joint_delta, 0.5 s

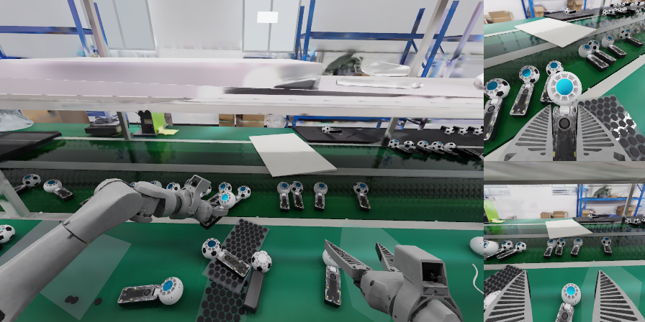R joints -143 5 8 -165 5 -24 6, 212 -260 206, 93 -1 -38, -2 -100 -2, 119. L joints 59 45 18 -119 -47 58 -2, 448 107 100, 62 -45 -64, -59 -81 0, 44. Base. Camera -118 23 632, 87 1 -49, 2 -100 2

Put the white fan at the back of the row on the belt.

L414389564576519539569456 B500500500
